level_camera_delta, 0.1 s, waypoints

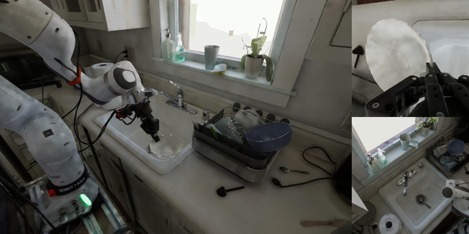R -89 485 572, 40 82 -42, -59 58 56, 4. Camera 589, 0 55 84, 100 1 0

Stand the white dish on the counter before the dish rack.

R524499484502498498496
